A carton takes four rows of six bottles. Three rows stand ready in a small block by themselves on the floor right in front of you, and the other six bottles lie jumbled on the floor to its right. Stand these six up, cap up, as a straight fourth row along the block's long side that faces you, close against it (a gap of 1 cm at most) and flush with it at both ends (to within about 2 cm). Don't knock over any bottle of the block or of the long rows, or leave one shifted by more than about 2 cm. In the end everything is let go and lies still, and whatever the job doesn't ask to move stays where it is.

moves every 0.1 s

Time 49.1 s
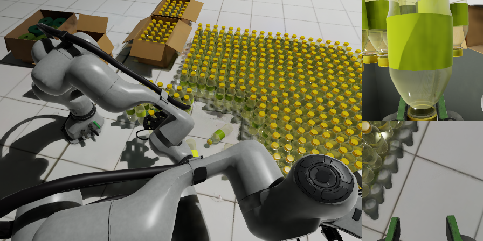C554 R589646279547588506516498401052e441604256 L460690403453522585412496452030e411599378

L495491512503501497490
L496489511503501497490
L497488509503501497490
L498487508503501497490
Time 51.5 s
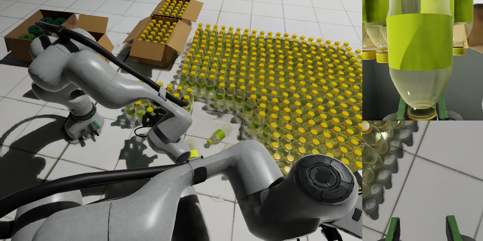C554 R589646279547588506516498401052e441604256 L459689406453522586412499452030e410597380

L500497500
L500498500
L499498499
L499498499
L499498499
L496502513500501499490
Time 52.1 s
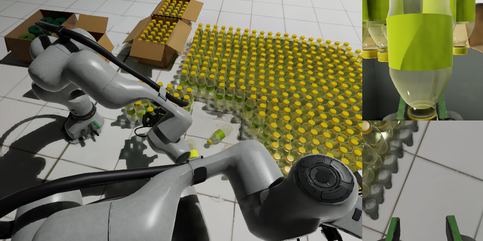C554 R589646279547588506516498401052e441604256 L459688407454521586412500453030e410597380

L493507527
L492509530498500499490
L491514535497500498490
L492517537496499498490
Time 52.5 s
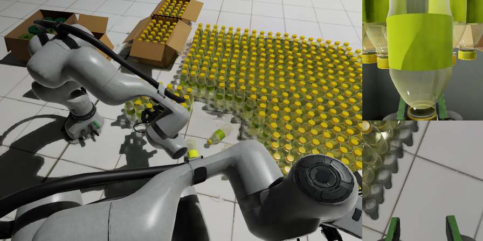C554 R589646279547588506516498401052e441604256 L457690414455520587411501454030e409595382

L494518533497499498490
L495519527497499498490
L497519517498500498490
L499519510
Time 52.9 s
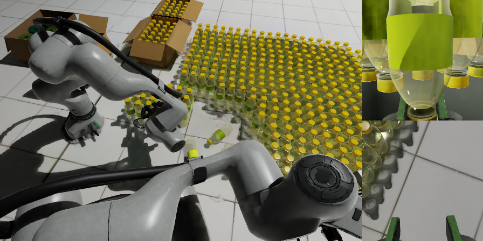C554 R589646279547588506516498401052e441604256 L455695422455522586412501453030e409593385

L501517504
L503516502
L503514501
L504513501
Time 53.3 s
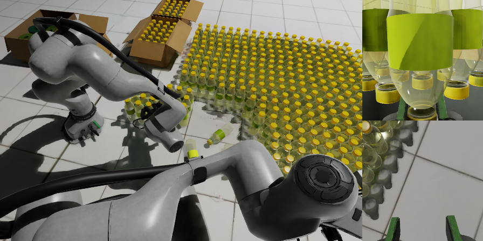C554 R589646279547588506516498401052e441604256 L455697423455523586411501454030e409593385

L504511501499499500522
L504510501499499500522
L504509501499499500522
L504508501499499500513
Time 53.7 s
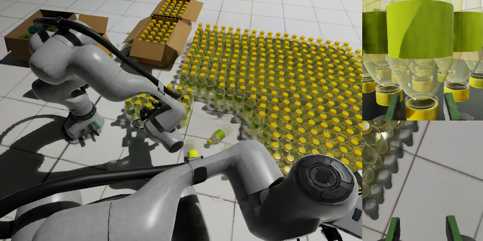C554 R589646279547588506516498401052e441604256 L455698423456523587411501454049e409594385

L504509501
L504509501
L504509501
L504509501
L504509501
L504509500
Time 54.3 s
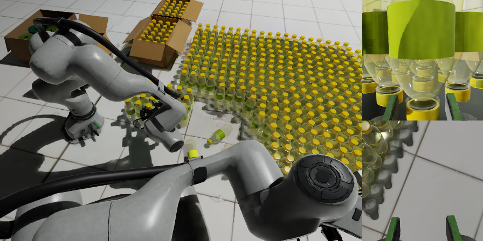C554 R589646279547588506516498401052e441604256 L455698423455523586411501454052e410594385

L504508499
L503506498
L504500495
L505495492
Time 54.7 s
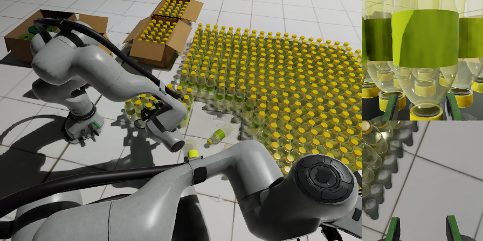C554 R589646279547588506516498401052e441604256 L455699424455524586411501454052e411594385

L508488487499499499500
L510482482498498499500
L512479478495493498500
L512479474491489496500
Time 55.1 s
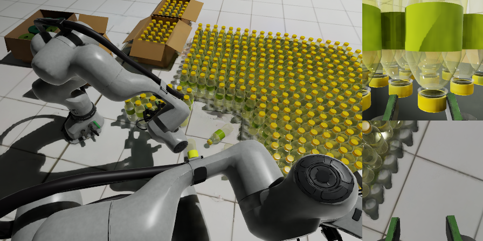C554 R589646279547588506516498401052e441604256 L460697419455527585412503453052e411594385

L513481472486484494500
L514483472483482493500
L515485472482480491500
L515487472482480490500
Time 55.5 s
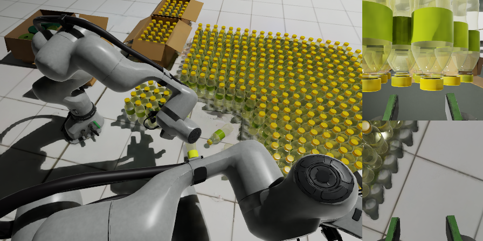C554 R589646279547588506516498401052e441604256 L465694412446544572421504439052e412593389

L516490471483480489500
L517493471484480488500
L518496470484480486500
L521499470485480485500
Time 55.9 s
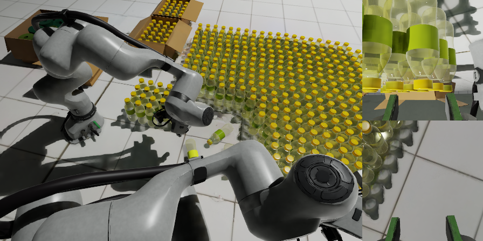C554 R589646279547588506516498401052e441604256 L471692405441560553434502425052e413592393

L522500471486480483500
L523500472487480483500
L523501472487480482500
L523501472488480482500
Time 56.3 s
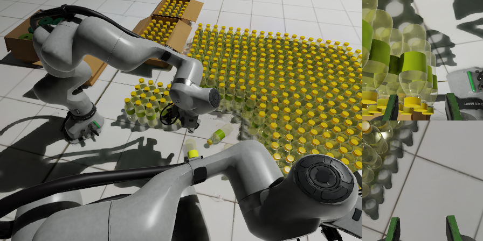C554 R589646279547588506516498401052e441604256 L479693399445576535449502414052e412590397

L523501473489480481500
L522501474490480481500
L521502475490480481500
L519503476491479481500
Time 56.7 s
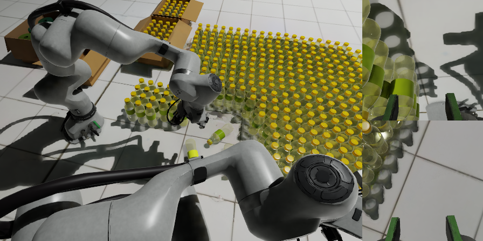C554 R589646279547588506516498401052e441604256 L489694392457588519466503406052e410588400

L518504477492479481500
L518504478492479480500
L518504479493480480500
L518504479494480480500
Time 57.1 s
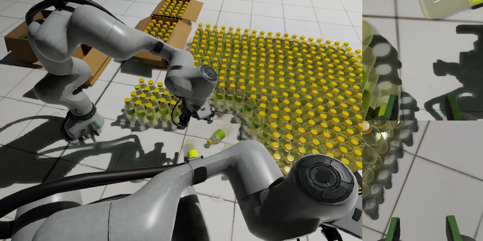C554 R589646279547588506516498401052e441604256 L498696388474596507485503401052e407585402

L518504480495479480500
L517505479496479480500
L517506479497480480500
L517507479498480480500
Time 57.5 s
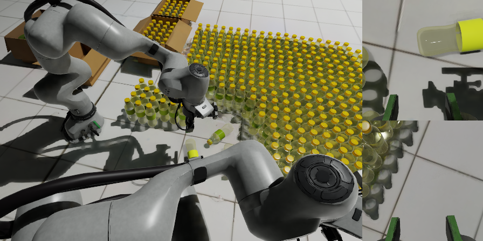C554 R589646279547588506516498401052e441604256 L508698384494600502505502400052e404583403

L518507482500480480500
L519508486502480480500
L519509489503481481500
L521510492504481481500
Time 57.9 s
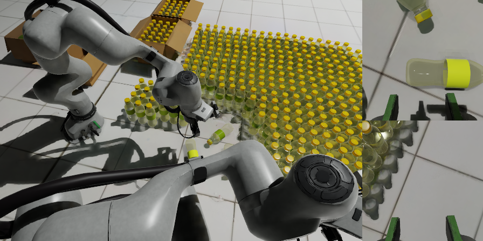C554 R589646279547588506516498401052e441604256 L515701379514599505524501403052e403583401

L522513494505481481500
L524516495506480481500
L525519496507480481500
L525521497508480481500
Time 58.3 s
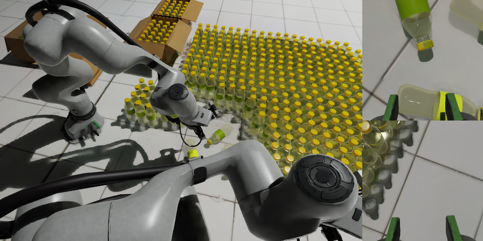C554 R589646279547588506516498401052e441604256 L522705379531594515542501409052e404586395

L525523498509481481500
L526523500510481481500
L521515499508487486500
L522513499507490489500
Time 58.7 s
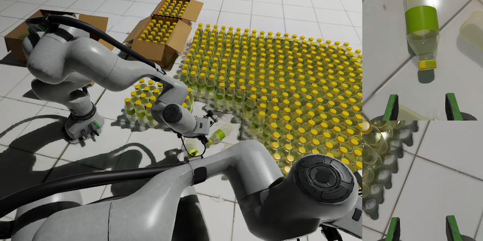C554 R589646279547588506516498401052e441604256 L527712379540587528556501417052e406592384

L521511500505493491500
L520509503505493492500
L516505503504495493500
L513504501503497494500
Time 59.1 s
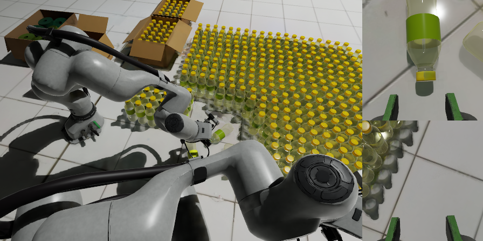C554 R589646279547588506516498401052e441604256 L530716380542584534561502421052e409597378

L511503499502499495500
L510503499501499496500
L509503499501499497500
L509502499501499497500
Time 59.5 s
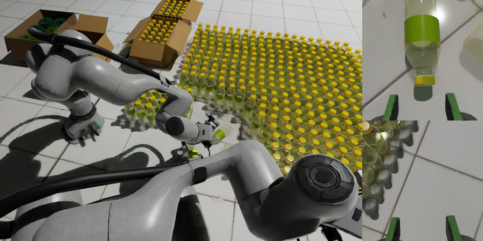C554 R589646279547588506516498401052e441604256 L531718380543583535561502421052e410600376

L509502500500499497500
L509503500500499497500
L508501500
L508500500
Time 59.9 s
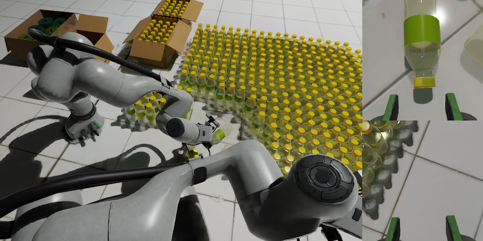C554 R589646279547588506516498401052e441604256 L532720380543583536561502421052e410601375

L507498499
L507497498
L506496498
L506496498
L506497498
L506497498
L505497499
L505497499
L505497499
L505497499
L505497499
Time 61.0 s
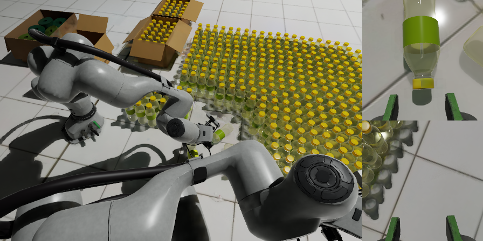C554 R589646279547588506516498401052e441604256 L533720380544583536561501421052e411601375

L505497499
L504498499
L502499499
hold
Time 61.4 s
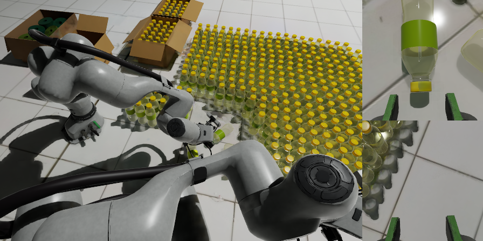C554 R589646279547588506516498401052e441604256 L534720380545582535562500421052e411602375

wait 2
L504514503
L507528507499499499500
L507527507
L509533507
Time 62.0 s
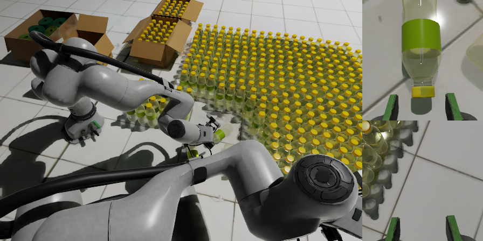C554 R589646279547588506516498401052e441604256 L535724382546582536562500421052e413604373

L510535505
L510531503
L509527502
L507519500
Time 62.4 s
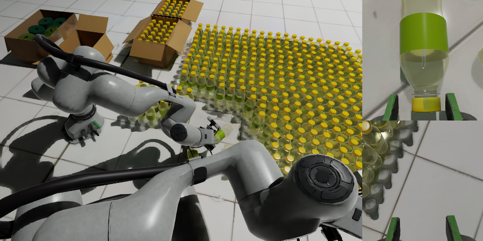C554 R589646279547588506516498401052e441604256 L537733385546581536562500422052e417611372

L505512498
L503507496499499501460
L502503496498499501460
L500502496498499501460
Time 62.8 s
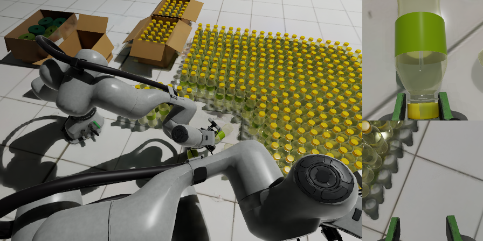C554 R589646279547588506516498401052e441604256 L538735385546581536562500421037e419613371

L499502498498499501463
L499503498499499501470
L499503498499499501470
L499503498499499501470
L499503498
L499503498
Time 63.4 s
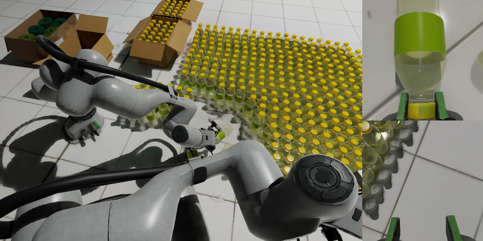C554 R589646279547588506516498401052e441604256 L539735384546581536562500422030e419613371

L499503498
L498503499
L498496499497500505490
L498488500495501507490
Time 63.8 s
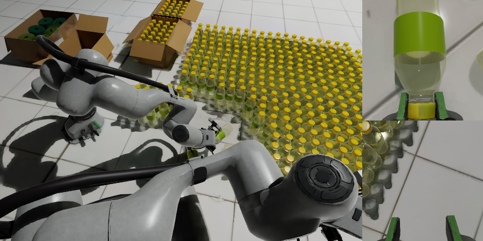C554 R589646279547588506516498401052e441604256 L539735384546581536563499422030e419613371

L498476503491503513490
L498463506488504518490
L498452511486507521490
L499445515485509522490
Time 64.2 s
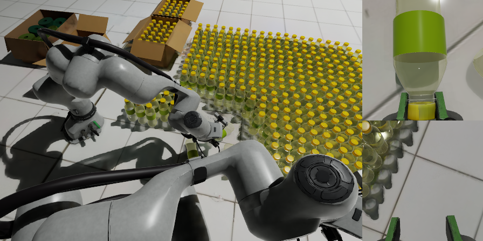C554 R589646279547588506516498401052e441604256 L540731385534590527562500422030e424607384

L498443519485512522490
L499444519486514521490
L499441518487516520490
L499438517488517520490
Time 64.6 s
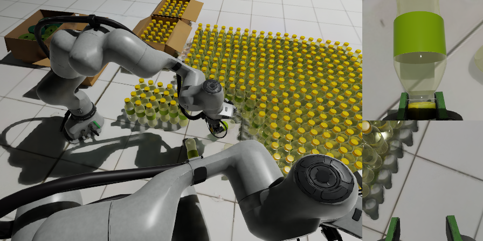C554 R589646279547588506516498401052e441604256 L541717392515598510555500416030e425600401

L494434514490519520490
L490432511491520519490
L483435507492521518490
L477439504493521518490
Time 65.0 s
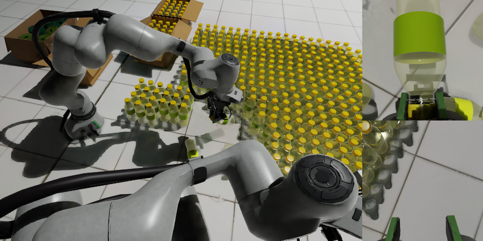C554 R589646279547588506516498401052e441604256 L537697396492600497538500407030e427599410

L472446502494522518490
L469453501495522518490
L469461501496523517490
L470468500497523517490
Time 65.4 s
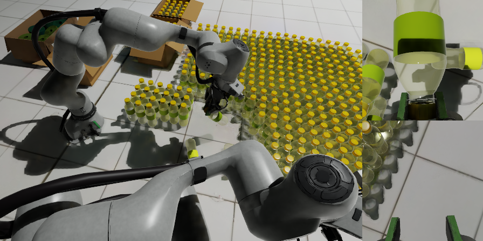C554 R589646279547588506516498401052e441604256 L527683396474596495518500402030e428600412

L471474500498524517490
L471478501500524516490
L472481503502525515490
L471483504504525515490
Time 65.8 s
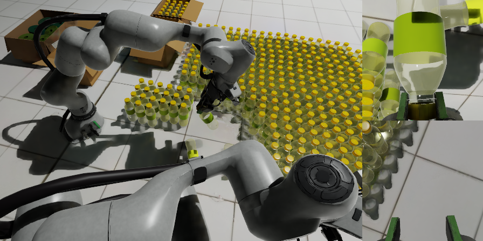C554 R589646279547588506516498401052e441604256 L518678394457590500495497400030e430603411

L470484503505525514490
L469486502506526514490
L468488501507527513490
L466489500508527513490
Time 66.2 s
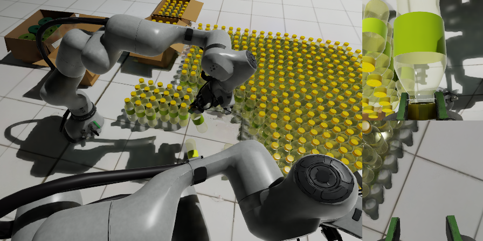C554 R589646279547588506516498401052e441604256 L509675393447584513472497404030e432605408

L464491500509527512490
L462493501509527512490
L459496503510527512490
L455497506510528512490
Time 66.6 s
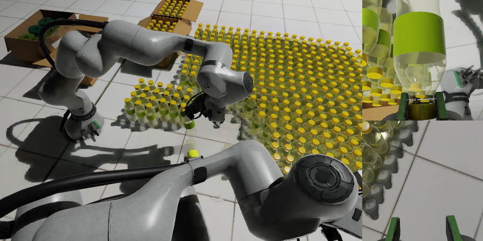C554 R589646279547588506516498401052e441604256 L500677390444577531450498414030e430605402

L452497510511528511490
L449497512511528510490
L449500517511528508490
L451505520511529507490
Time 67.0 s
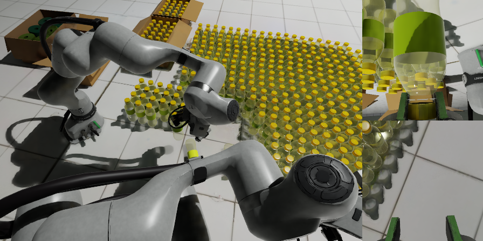C554 R589646279547588506516498401052e441604256 L489680389446567550430498428030e425600399

L456509525510528505490
L461509528510525504490
L468506529508521503490
L475503530506516502490
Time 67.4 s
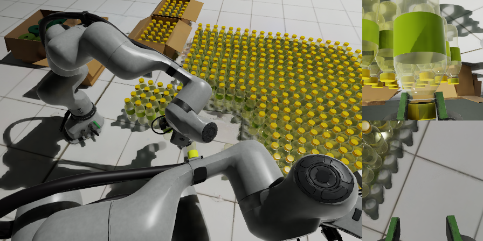C554 R589646279547588506516498401052e441604256 L479686392454560565418498443030e418594398

L481500529505512500490
L486497527504510500490
L489495524503509500490
L491494522503508500490
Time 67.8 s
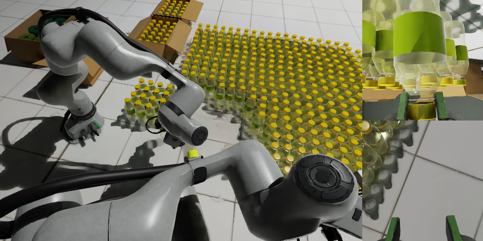C554 R589646279547588506516498401052e441604256 L475689395457558569415498448030e415592399

L493493520502507499490
L495493520502506499490
L495493520502505499490
L495493521502505499490
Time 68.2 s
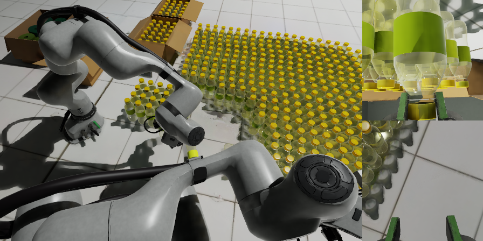C554 R589646279547588506516498401052e441604256 L474691397458558570414499449030e414591399

L496492520502505499490
L497491518502505499490
L498490516502504499490
L499489515502504499490
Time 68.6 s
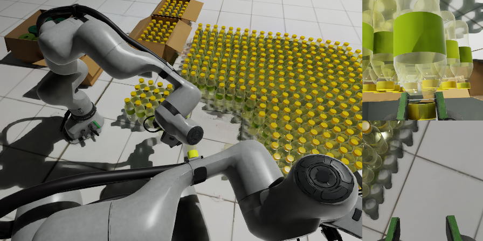C554 R589646279547588506516498401052e441604256 L473692398459558570414499450030e414590400

L499489514502504499490
L499489514502504499490
L499489514502504499490
L499490512502504500490
L498492508501503500490
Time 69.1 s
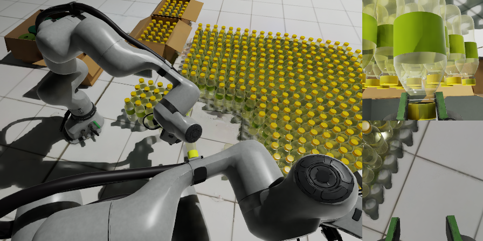C554 R589646279547588506516498401052e441604256 L473690401460558571413500451030e412589400

L498495503
hold
hold
hold
